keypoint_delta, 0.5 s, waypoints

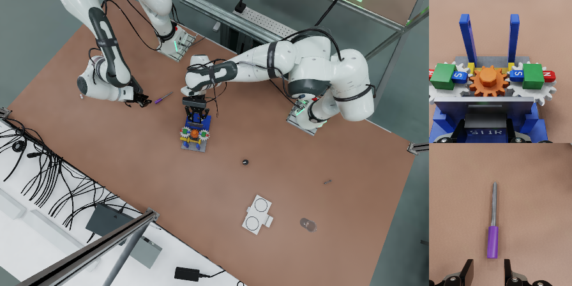R -410 889 445, 37 89 28, 61 0 -80, 36. L -111 896 304, -11 72 -69, -99 1 17, 44. Camera 971, 0 98 19, 100 1 0

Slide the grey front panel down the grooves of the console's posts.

R500500500503500496497500503 L502511502538498492458498505
